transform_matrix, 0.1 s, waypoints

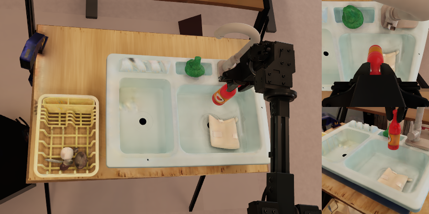R 345 -57 192, -1 0 -100, -4 -100 0, 15. Camera 136 258 780, 26 -24 -93, -9 -97 22
matrix: 0.999 -0.040 -0.007 0.345 -0.040 -0.999 0.002 -0.057 -0.007 -0.001 -1.000 0.192; gripper: 0.015

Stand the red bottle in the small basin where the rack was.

matrix: 0.999 -0.036 -0.007 0.343 -0.036 -0.999 -0.003 -0.057 -0.007 0.004 -1.000 0.195; gripper: 0.000
